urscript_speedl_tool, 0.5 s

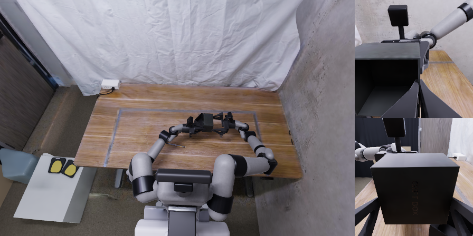R 213 1021 598, -100 0 4, 4 1 100, 89. L 153 1017 559, 100 -1 -5, -5 1 -100, 2. Camera 1196, -1 85 53, 100 1 0

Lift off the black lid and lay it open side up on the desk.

speedl(in_tool([0.069, 0.034, -0.018, 0.15, -0.44, -0.05]), a=5) # right
rq_move(65) # right
speedl(in_tool([-0.028, -0.022, -0.094, -0.01, -0.51, 0.00]), a=5) # left
rq_move(255) # left
